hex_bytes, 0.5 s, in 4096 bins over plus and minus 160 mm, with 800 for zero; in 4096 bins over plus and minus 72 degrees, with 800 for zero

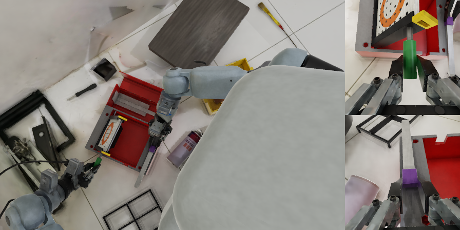R -77 1109 97, -30 64 -71, -92 0 39, 22. L -275 1016 25, 39 80 45, 90 -23 -37, 19. Camera 1200, 0 98 20, 100 0 0

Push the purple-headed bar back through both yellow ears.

92982A63E7DB7FF7E4FFF800800800800800800FFF
